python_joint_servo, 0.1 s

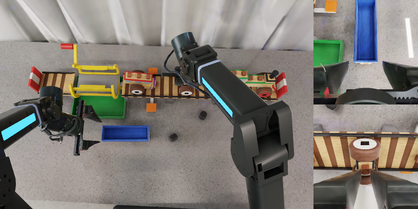R joints 19 137 107 -46 7 21, 489 -97 127, 26 -4 -96, 4 100 -3, 15. L joints 8 118 61 -37 30 -80, 321 203 96, 0 -52 -86, -100 1 0, 66. Camera 150 3 845, 33 1 -94, -1 -100 -1
right.servo_j([0.340, 2.389, 1.866, -0.797, 0.117, 0.366])
right.gripper.move(0.015)
left.servo_j([0.136, 2.064, 1.073, -0.652, 0.531, -1.401])
left.gripper.move(0.066)

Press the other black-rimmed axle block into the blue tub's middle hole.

right.servo_j([0.338, 2.393, 1.877, -0.814, 0.116, 0.373])
right.gripper.move(0.000)
left.gripper.move(0.067)
